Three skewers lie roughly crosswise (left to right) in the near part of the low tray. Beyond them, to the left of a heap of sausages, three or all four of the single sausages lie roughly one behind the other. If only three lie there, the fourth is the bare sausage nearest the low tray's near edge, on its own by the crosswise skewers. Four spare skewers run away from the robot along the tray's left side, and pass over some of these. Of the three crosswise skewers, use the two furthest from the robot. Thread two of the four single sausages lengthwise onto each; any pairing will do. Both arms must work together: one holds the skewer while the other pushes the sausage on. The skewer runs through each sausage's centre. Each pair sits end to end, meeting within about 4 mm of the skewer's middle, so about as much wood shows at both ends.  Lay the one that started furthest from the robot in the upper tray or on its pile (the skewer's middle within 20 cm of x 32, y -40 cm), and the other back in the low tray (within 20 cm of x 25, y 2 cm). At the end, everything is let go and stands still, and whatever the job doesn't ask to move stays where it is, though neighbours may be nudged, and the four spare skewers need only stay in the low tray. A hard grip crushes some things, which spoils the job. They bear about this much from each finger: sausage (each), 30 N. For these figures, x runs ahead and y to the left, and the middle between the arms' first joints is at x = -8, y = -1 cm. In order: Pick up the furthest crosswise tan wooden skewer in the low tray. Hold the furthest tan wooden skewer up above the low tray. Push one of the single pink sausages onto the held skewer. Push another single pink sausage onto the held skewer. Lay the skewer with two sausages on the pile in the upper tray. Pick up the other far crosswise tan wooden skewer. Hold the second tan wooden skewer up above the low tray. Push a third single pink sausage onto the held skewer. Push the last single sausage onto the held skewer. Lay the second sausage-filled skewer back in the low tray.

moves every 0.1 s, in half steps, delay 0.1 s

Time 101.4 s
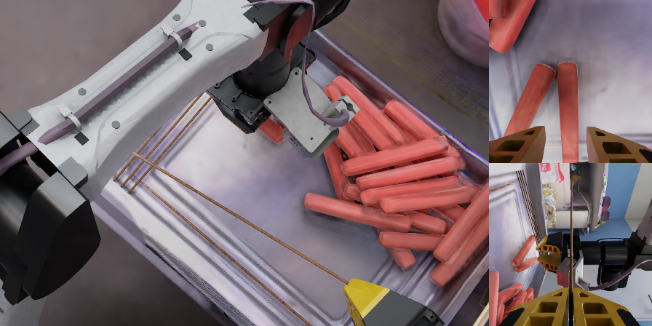C575 R522656260432500573501400501001 L502677311501600497434499425027

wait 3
L497508502
L493516504
L490524507500498500500
L488526508
L490522507502496499500
L495514503
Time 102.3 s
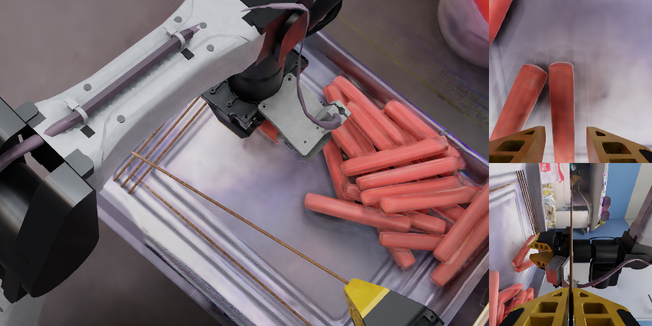C575 R522656260432500573501400501001 L500683311500600496435497424027

L498508504
L499506503
L499506503
L499504503
L501504504
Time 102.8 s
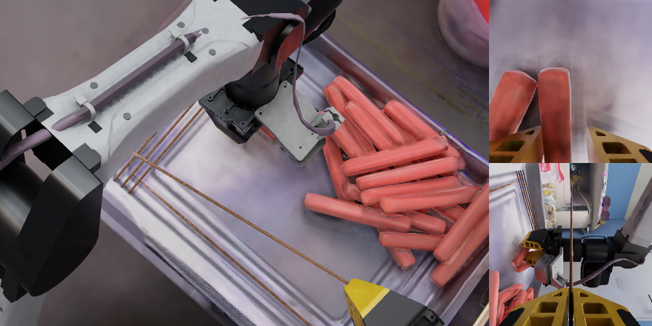C575 R522656260432500573501400501001 L499687311499600495435496424027

hold
hold
hold
hold
L499500503503500501495
L499500503503500501495
